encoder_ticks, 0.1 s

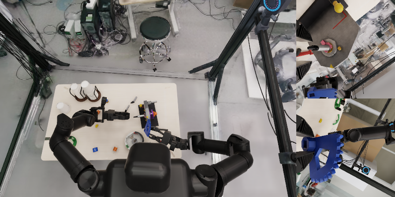R joints 132 -120 -74 -110 -7 -31 -22, 279 -2 168, 36 93 -1, 84 -32 44, 26. L joints 100 132 44 -76 111 -6 -68, 398 141 107, -3 -99 -12, -61 -8 78, 35. Camera 48 -5 1288, 38 0 -93, 0 -100 -1
3551,679,1204,793,1971,1698,1802,26,3186,3546,2550,1189,3314,1975,1270,35

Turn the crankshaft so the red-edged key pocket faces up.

3551,679,1204,793,1971,1698,1802,0,3193,3566,2554,1200,3342,2010,1271,34
